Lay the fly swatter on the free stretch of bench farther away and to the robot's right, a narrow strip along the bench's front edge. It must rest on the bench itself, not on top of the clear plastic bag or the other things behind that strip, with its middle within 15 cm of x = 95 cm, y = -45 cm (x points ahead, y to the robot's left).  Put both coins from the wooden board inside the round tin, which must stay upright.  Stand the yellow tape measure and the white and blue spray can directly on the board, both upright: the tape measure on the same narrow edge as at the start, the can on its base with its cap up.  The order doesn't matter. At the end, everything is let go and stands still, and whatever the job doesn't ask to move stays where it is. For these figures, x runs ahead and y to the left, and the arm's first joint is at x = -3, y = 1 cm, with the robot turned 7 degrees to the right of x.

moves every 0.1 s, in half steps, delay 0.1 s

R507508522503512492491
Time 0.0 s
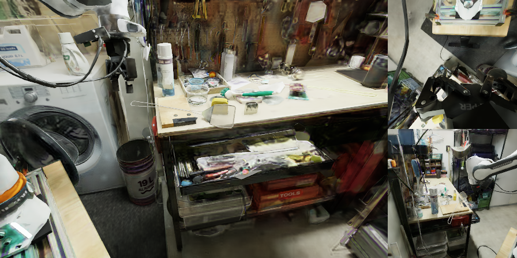C534 R440566394500596470427520565089e364472326

R517516541509526483491
R522524559512536477485
R525528566512542475492
R525530568512544475487
R529530568512544473493
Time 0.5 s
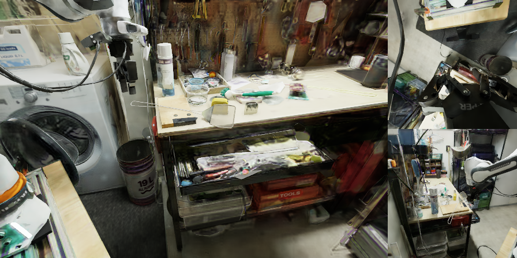C534 R443569403506597477441522578071e365472328

R535528566510544473488
R537526566510546473493
R539524568512546473489
R539524570512546471494
R539524572512546471490
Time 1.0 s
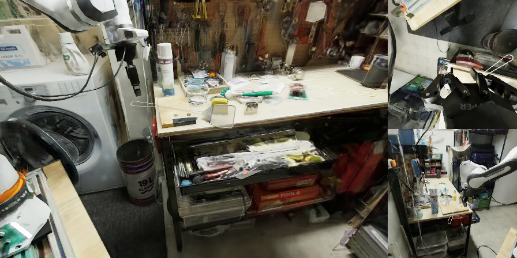C534 R447574415516597482468522592054e369472334

R537524572512546473495
R537524574512546473492
R539524574512546473500
R541524575512544473492
R539526576514544473500
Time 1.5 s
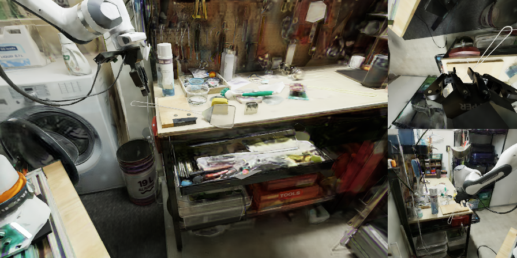C534 R452579427528595484499517599041e375473341

R532520556511532481500
R530518554509530483500
R527514550509528485500
R527512548509528483500
R519510537505520490500
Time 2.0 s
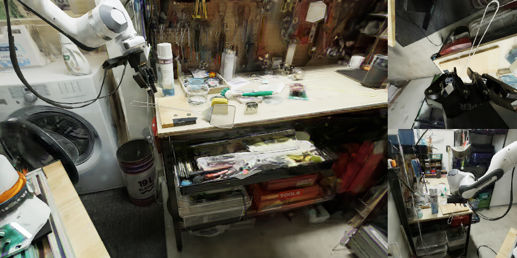C534 R456582436537592484521509597038e382475348

R516510533503518490494
R514508529503516492494
R512506527501516490500
R510506525501514492500
R508506524499514492500
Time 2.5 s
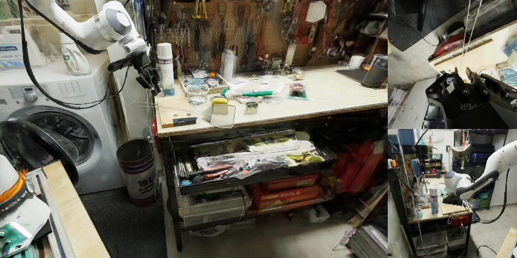C534 R459584442540590484531503595032e386477352

R507504522499514492500
R507504520499514492500
R507502516500510494500
R505502510498506496500
R504500504496504496500
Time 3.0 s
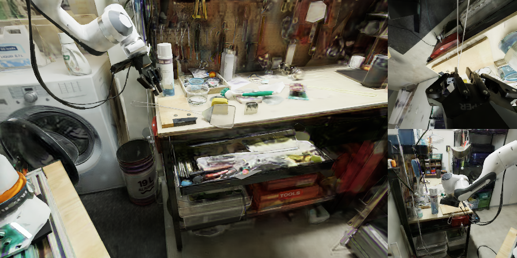C534 R460585445542589484538499593032e388478355

hold
hold
hold
hold
hold
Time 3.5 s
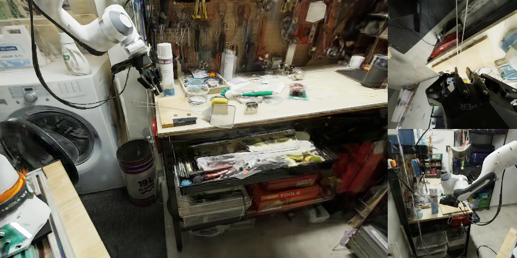C534 R460585445543588482539500592032e389479356

hold
hold
hold
hold
hold
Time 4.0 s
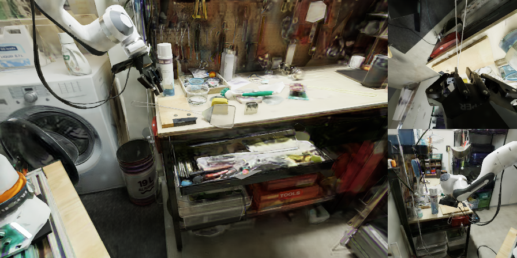C534 R461585445543588481539501592032e389479357

hold
R511524491500498500491
R523542484500496500491
R529558480502494502494
R533564478502494502500
R527552480504494502500
R519544485504494502500
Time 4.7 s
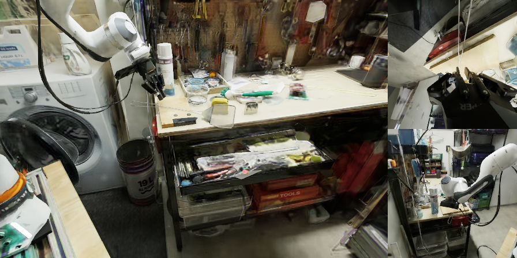C534 R463591444544588480537502593023e392480358

R509536489504496502500
R505532492504496500500
R503530492
R503526492
R503526492
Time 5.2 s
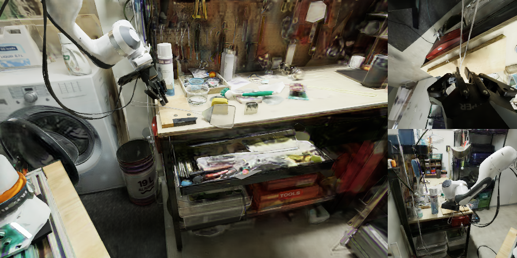C534 R466597443544588481536502593023e394482360

R503524492
R501526492506498502500
R501520492
R501516492
R501510492
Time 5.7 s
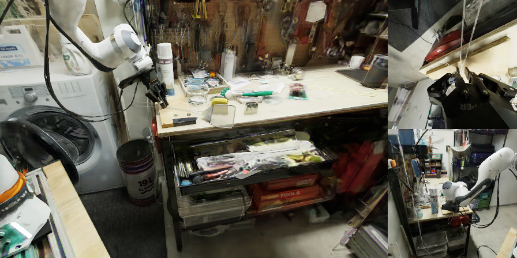C534 R466600443544588481536502593023e395482360

R501510492
R501510492504498502477
R501510492504498502477
R499510490504498502481
R497510484500500502490
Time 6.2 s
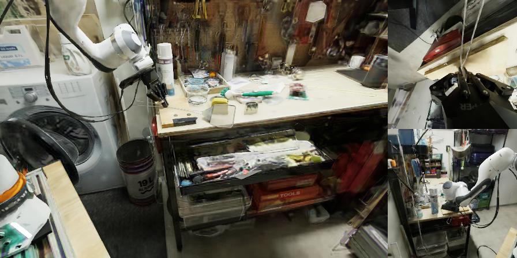C534 R467600444544588483535500594010e396482360

R495510482
R495510482
R495510484
R495510486
R495510488
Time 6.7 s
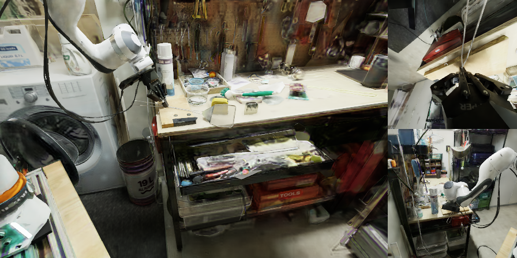C534 R467600443545588485534499594005e395482359

R495510488
R495510488
R495510488
R495510488
R495510488
R495510488
R495510490
R495510490
R495510490
R495510490
R495510490
R495510490
R495510490
R495510490
R495510490
R497472488
R499434488
R511420481498498500496
R521408483
R542418473500490498496
R558434464500488498496
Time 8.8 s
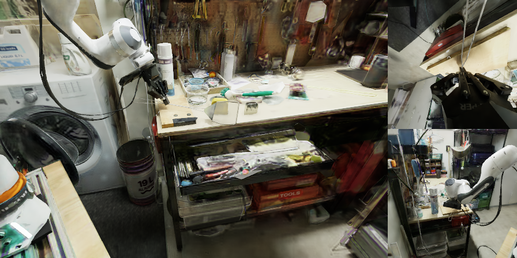C534 R469595440545588484534499594005e393480357

R548452471502488500496
R556462472504486500496
R560468474504484500496
R572466471504482498496
R557466482504486498496
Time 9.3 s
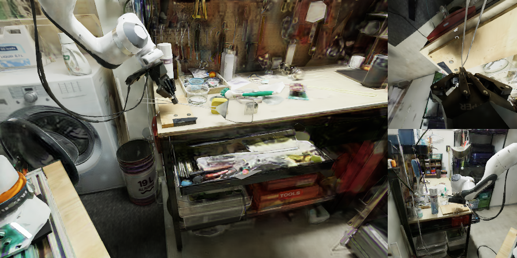C534 R480591431546588487529499596005e392478352

R565464488504484496496
R572464495504482496496
R586462496504480494496
R576466499502484494496
R585470506502484494496
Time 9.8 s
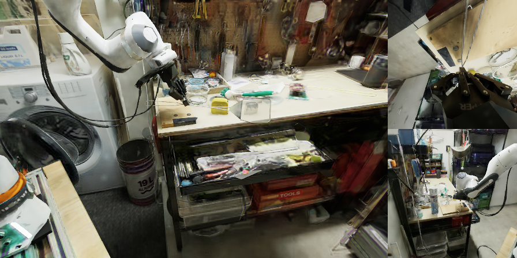C534 R491590425547588492522497598005e394478350

R591472516502482496496
R606472523502480494496
R596474526502484496496
R602476529502484496496
R607476535504482496496
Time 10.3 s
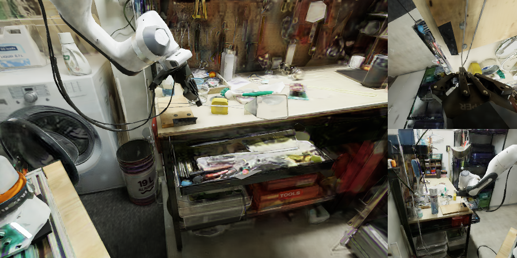C534 R506588421549587497513496599005e399480349

R615474536504480496496
R601476535504484496496
R605476535504484496496
R607476539504484498496
R615474540504482498496
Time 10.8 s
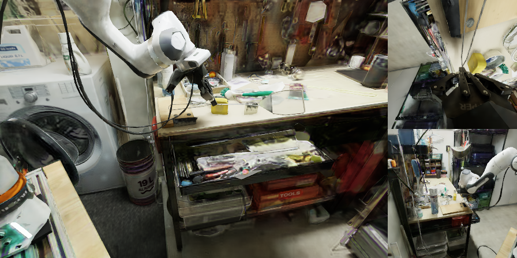C534 R520587421551586502504495600005e407484350

R601476539504486498496
R605478541504484496496
R607480545506484496496
R615478546506482498496
R599478545506484498496
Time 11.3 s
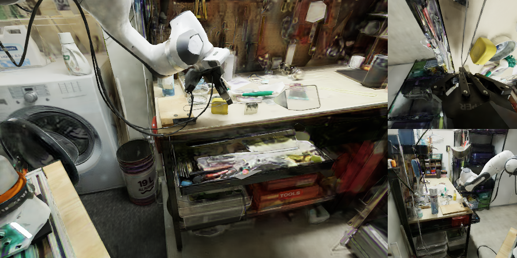C534 R536586422551585507496494600005e416489352

R603478545506484498496
R605478547506484498496
R614476548506482498496
R599478543506486498496
R603480541504486498496
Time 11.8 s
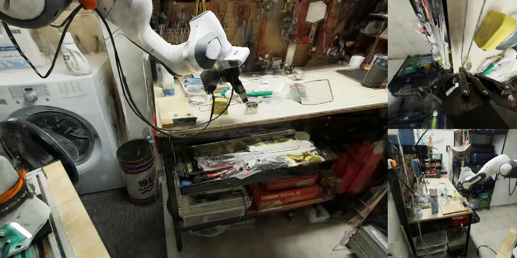C534 R551585424552584513488493599005e426497352

R605480541504484500496
R609478543504484500496
R597478540506486500496
R593480536506488500496
R582482533506488502496
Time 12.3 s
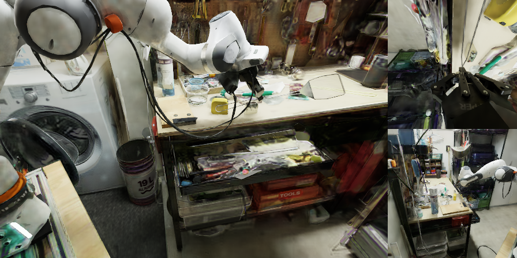C534 R566584426553583517480493598005e435509353

R572482531504490502496
R564482530504492502496
R556482526506492502496
R548482525506494502496
R540482523506494502496
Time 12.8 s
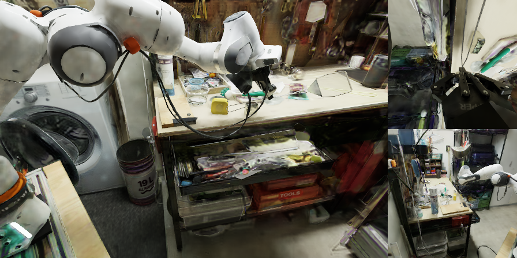C534 R576584428552583520475492597005e441520354

R536482522504494502496
R532482522504494502496
R530482522504494502496
R524484522504496502496
R517484521504496502496
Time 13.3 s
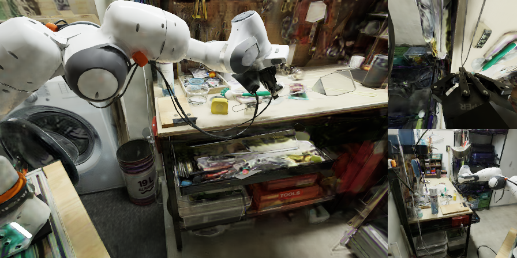C534 R581584429552583522473492596005e444528356

R511486519
R507486518
R503484516
R501484516
R505478514
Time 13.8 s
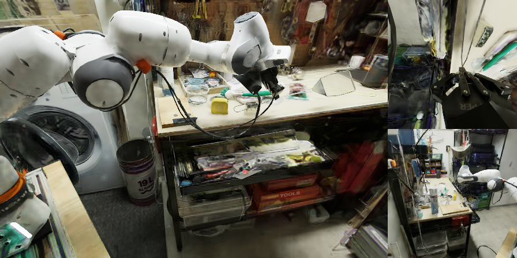C534 R582585430550584522472491596005e444533358

R511470507
R514464499504502494496
R514466493504502494496
R510474493
R506486494
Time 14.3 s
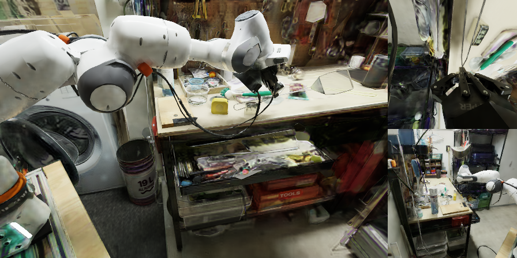C534 R582583432550583524471490595005e445535359

R502494496
hold
hold
hold
hold
hold
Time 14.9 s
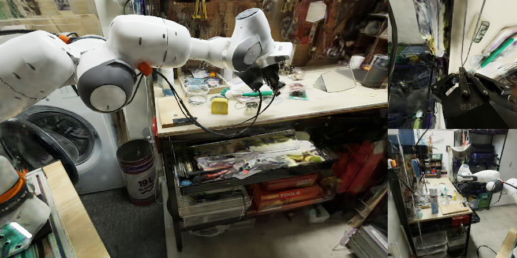C534 R583582431551582524472490595005e445535359

R496502500
R496502498
R496500498
R496498498
R496496498
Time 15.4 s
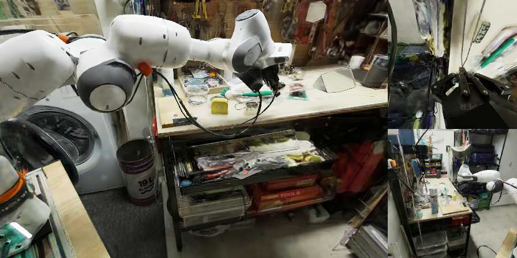C534 R583582431551582524471490595005e445535359

hold
hold
hold
hold
hold
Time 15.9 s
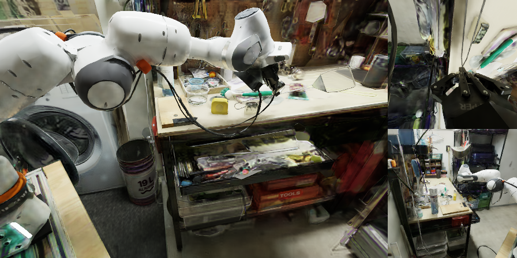C534 R582582431551583524471490595005e444533358

hold
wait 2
R500530506
R501556510
R501572512
R505564510
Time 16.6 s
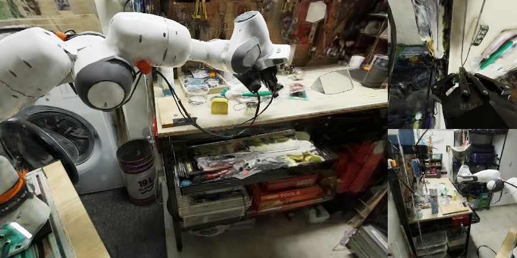C534 R582585432550583525471489595005e444534358

R506558506
R508548503
R508544501
R510538499496504496496
R510534499496504496496
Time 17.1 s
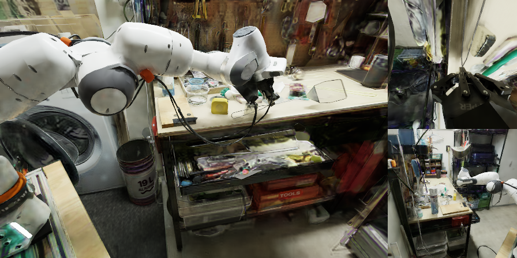C534 R581595433549583526471488595005e445537359

R510530501496502494496
R510526503496502494496
R510526503496502494496
R510526503496502494496
R510524503496500494496
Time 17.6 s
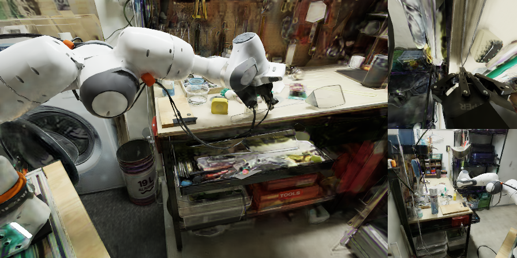C534 R581599433549583525472487595005e446538359

R510522503496500494496
R510518503496500494496
R510516501496500494519
R510514501496500494519
R510514501496500494518
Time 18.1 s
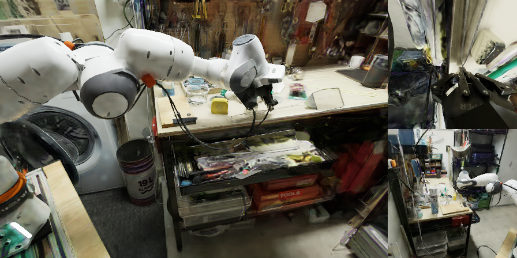C534 R581600433549583525472487595010e446539359

R508510503496500494508
R508504503
R508498503
R506494502
R504494498
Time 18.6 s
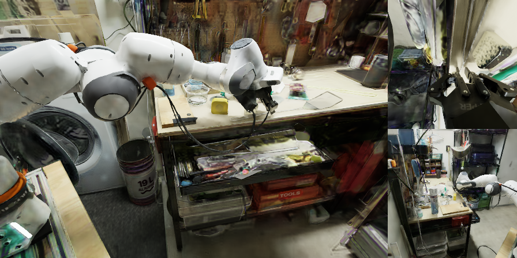C534 R582602434551582524472490595024e446541360

R502498496
hold
hold
R498502498
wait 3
R496468498
R494436496500500504500
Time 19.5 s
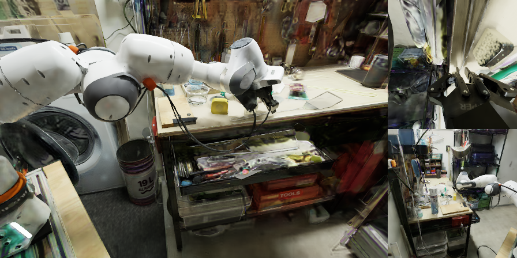C534 R583601433552582524472490595024e445541360

R480426493498500506500
R463426492497500508500
R433442489497500514500
R406464478495500520500
R408482476495500520500
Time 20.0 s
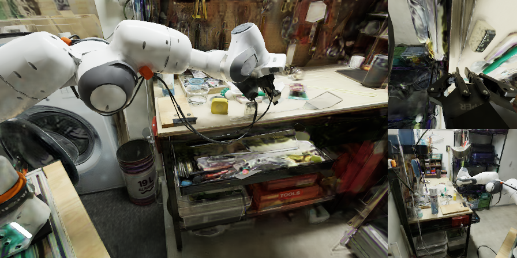C534 R581590433552582522473491596024e444535359

R394488467494500522500
R381490464492500523500
R367490461492500525500
R388490468493500520500
R382488468496500522505
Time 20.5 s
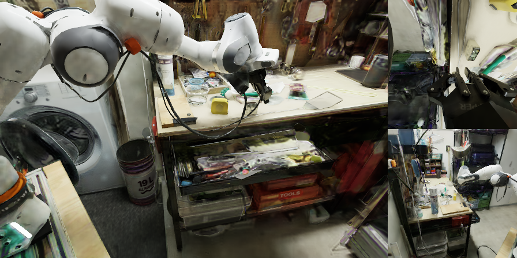C534 R570588429545587518476493597024e440519355

R375490466496500522505
R365492467494500524500
R386492472495500518500
R382492476495500518500
R376494476495500520500
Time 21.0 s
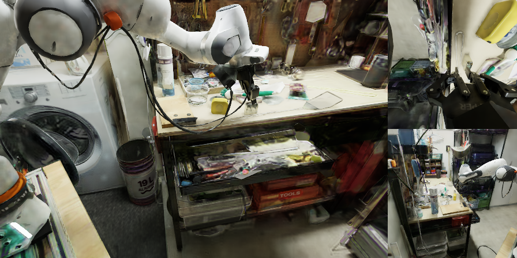C534 R556586426537592514477494597029e433506352

R366496477496502522500
R388494480497500518500
R384494480495500518500
R381496482495502518500
R369498483495502520500
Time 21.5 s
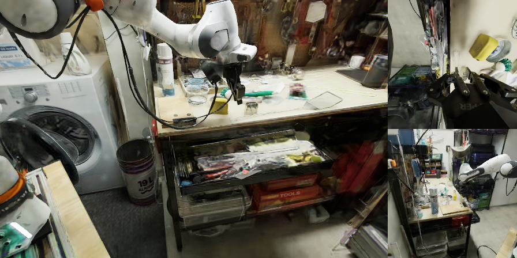C534 R542586424529595511479495598029e428499350

R391496487497502516500
R389498487495500516500
R385500488495502518500
R373502491495502520500
R395500491497500516500
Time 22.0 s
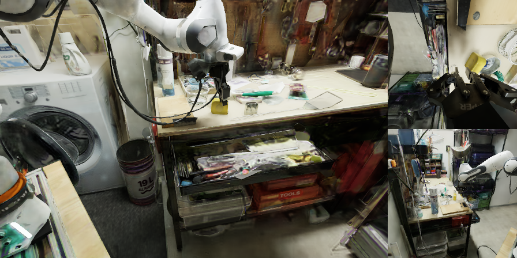C534 R528587423520598507481497598029e422493349

R391500493497500514505
R387502494495502516505
R379504496495502516500
R396500497497502514500
R404498497497500512500
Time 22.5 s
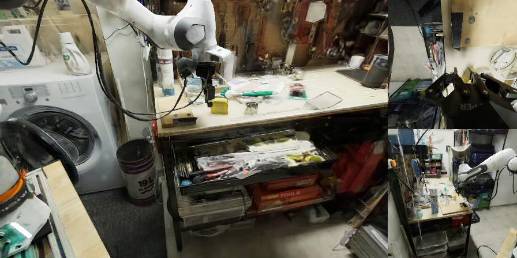C534 R511589424510599503482499598034e416488349

R413498494497500510500
R420500495497500510500
R426500497499502510500
R432498497499502508500
R440496496499500508500
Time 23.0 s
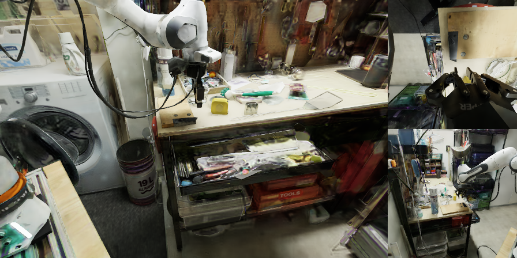C534 R502590424504600501483500599034e413486349

R444496496498500506500
R446496498500500506500
R446496498500500506500
R446496498500500506500
R452494495
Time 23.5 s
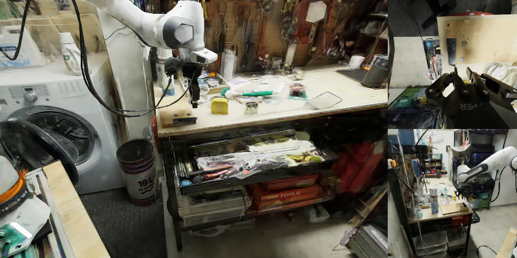C534 R498591425502600500484501599034e411485349

R458492495
R464492494
R466492496
R466492496
R470494496
